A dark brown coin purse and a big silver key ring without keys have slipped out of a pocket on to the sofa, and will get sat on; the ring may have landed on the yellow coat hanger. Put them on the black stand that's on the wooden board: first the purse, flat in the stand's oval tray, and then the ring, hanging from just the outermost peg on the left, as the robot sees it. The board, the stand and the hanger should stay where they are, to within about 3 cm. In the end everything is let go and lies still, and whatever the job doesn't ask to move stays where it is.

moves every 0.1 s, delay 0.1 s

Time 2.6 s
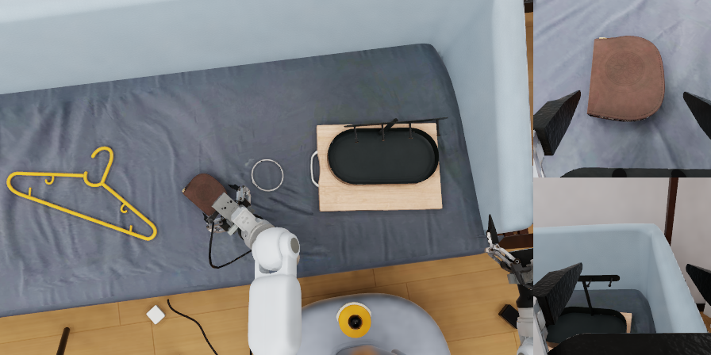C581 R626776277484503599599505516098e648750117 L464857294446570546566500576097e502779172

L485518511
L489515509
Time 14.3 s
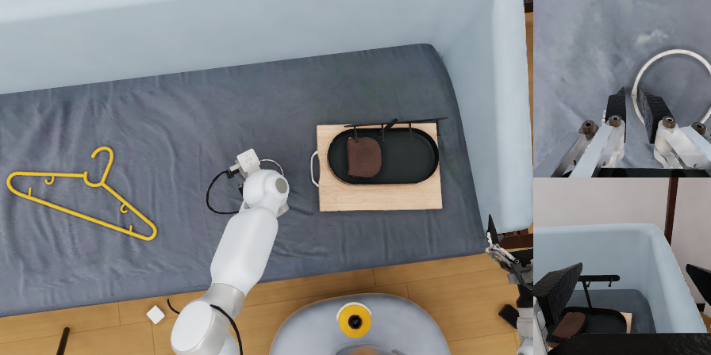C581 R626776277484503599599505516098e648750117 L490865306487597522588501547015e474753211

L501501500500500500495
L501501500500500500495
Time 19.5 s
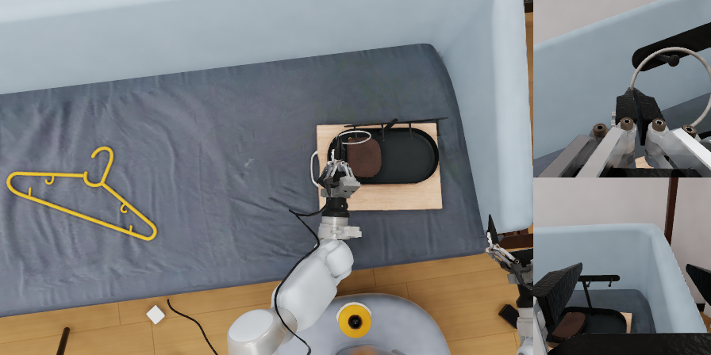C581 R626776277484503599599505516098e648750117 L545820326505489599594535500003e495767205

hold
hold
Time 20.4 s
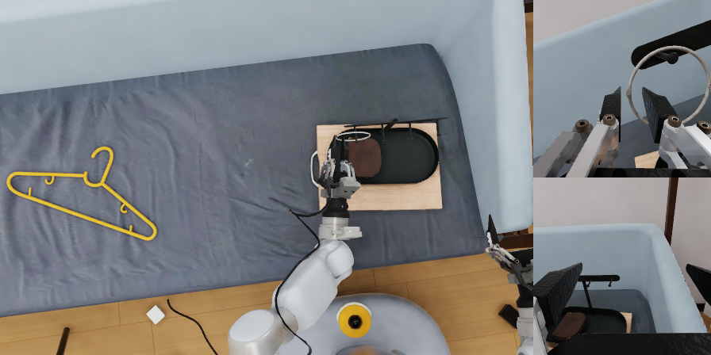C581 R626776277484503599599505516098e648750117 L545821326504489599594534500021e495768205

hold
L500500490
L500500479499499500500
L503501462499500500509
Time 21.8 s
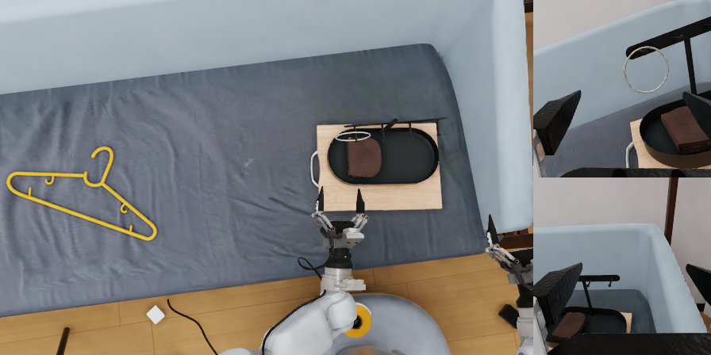C581 R626776277484503599599505516098e648750117 L545820296503490599594535501097e483770188

hold
hold
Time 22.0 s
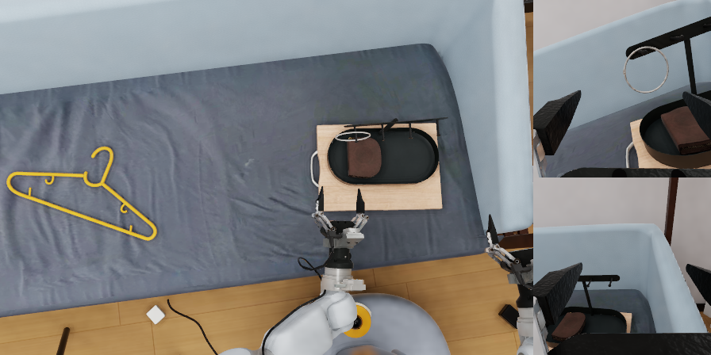C581 R626776277484503599599505516098e648750117 L545820296503489599594535501097e483770188

hold
hold
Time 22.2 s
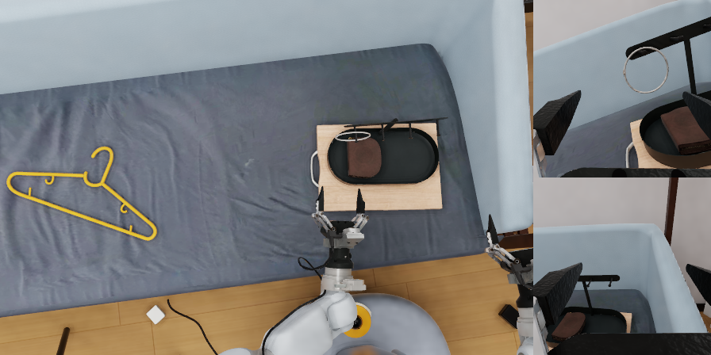C581 R626776277484503599599505516098e648750117 L545820296503489599594535501097e483770188

hold
hold
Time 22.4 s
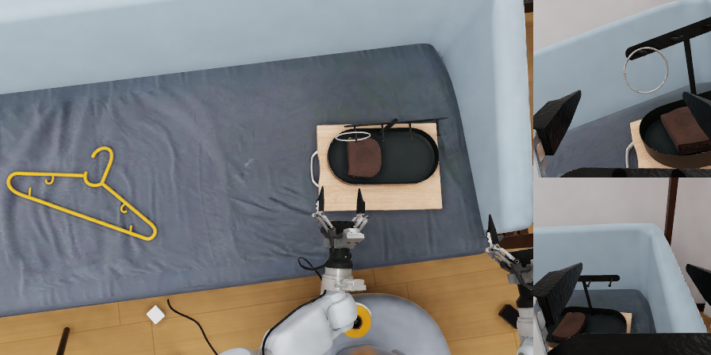C581 R626776277484503599599505516098e648750117 L545820296503489599594535500097e483770188

hold
hold
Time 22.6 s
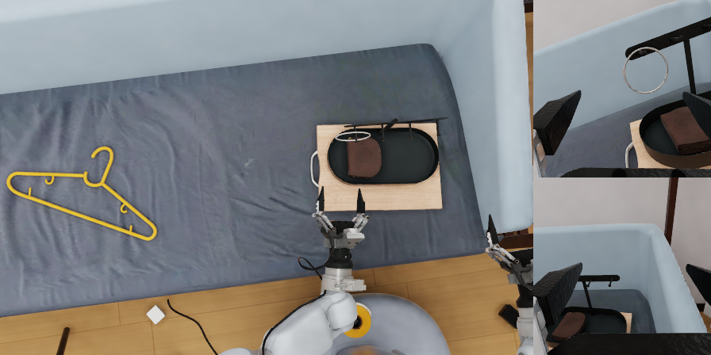C581 R626776277484503599599505516098e648750117 L545820296503489599594535500097e483770188

hold
hold
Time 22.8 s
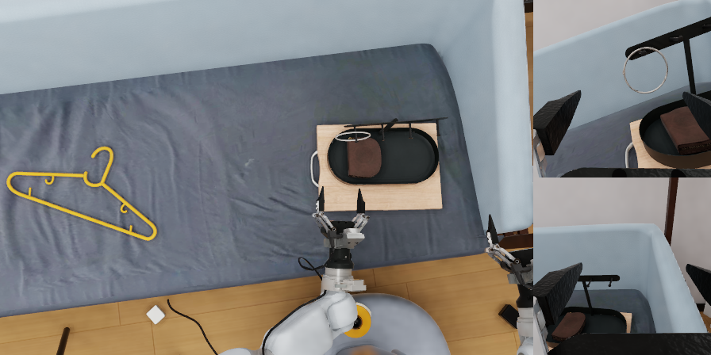C581 R626776277484503599599505516098e648750117 L545820296503489599594535500097e483770188

done
